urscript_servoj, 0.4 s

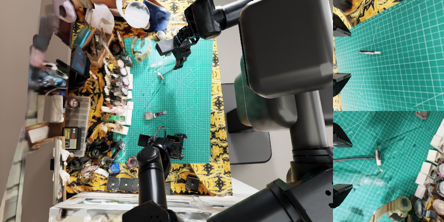R joints 35 -23 4 -136 0 73 17, 230 -245 63, 35 17 -92, 40 -92 -1, 65. L joints -80 26 -135 -92 160 36 43, 210 140 61, -42 6 -91, -25 -97 5, 65. Camera 278 133 1011, -1 -16 -99, -100 7 0
servoj([0.6046, -0.3968, 0.0700, -2.3703, -0.0033, 1.2670, 0.3019]) # right
rq_move(98) # right
servoj([-1.3894, 0.4522, -2.3617, -1.6060, 2.7838, 0.6236, 0.7536]) # left
rq_move(99) # left

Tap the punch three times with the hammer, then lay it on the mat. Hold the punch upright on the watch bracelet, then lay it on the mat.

rq_move(100) # right
servoj([-1.4558, 0.3930, -2.4561, -1.6193, 2.8133, 0.5928, 0.6878]) # left
